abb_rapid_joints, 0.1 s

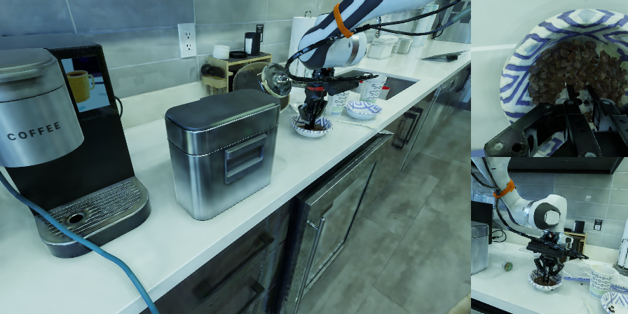R joints 7 35 -13 -98 11 132 -21, 668 -42 21, -1 1 -100, -18 98 1, 16. Camera 85 572 401, 74 -40 -54, -47 -88 2
MoveAbsJ [7.3,34.6,-12.5,-98.2,10.9,131.9,-21.4], vmax, fine, tool0;
g_MoveTo 15.6;

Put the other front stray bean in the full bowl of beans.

MoveAbsJ [7.4,34.0,-12.6,-97.8,10.5,130.9,-21.2], vmax, fine, tool0;
g_MoveTo 29.7;
